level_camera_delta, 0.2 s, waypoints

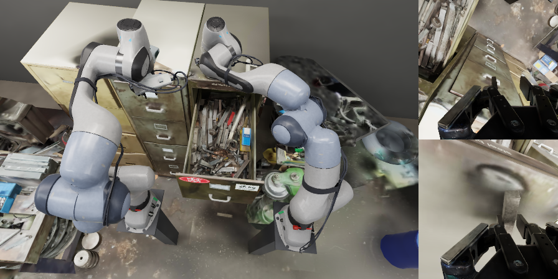R -10 796 920, -10 92 38, -97 0 -25, 27. L -250 715 659, -6 99 14, -90 0 -43, 42. Camera 2278, 0 86 52, 100 0 0

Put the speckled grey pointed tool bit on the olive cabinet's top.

R500503500500500500517 L500500500500500500499
